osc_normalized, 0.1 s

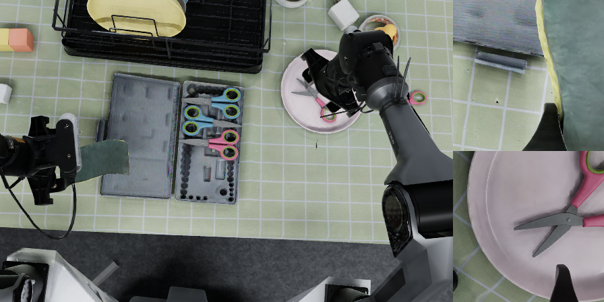R 403 -219 74, 2 2 -100, -73 -68 -3, 46. L 217 236 97, 5 -34 -94, -98 -19 2, 53. Camera 144 17 864, 16 -7 -98, 8 -99 9

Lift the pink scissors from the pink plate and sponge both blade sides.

[0.033, -0.063, -0.013, -0.007, 0.001, -0.195, 0.05, 0.000, 0.000, 0.000, 0.000, 0.000, 0.000, 0.74]
